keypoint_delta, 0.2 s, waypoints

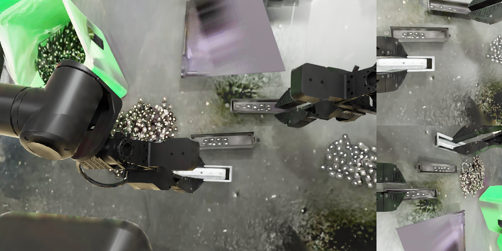R -44 835 189, -64 77 3, 6 2 100, 13. L -218 833 75, 29 96 -1, -6 1 -100, 22. Camera 884, -27 94 19, 96 27 0

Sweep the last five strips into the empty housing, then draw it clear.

R509465496499500482501500519 L500524492501500521499501478
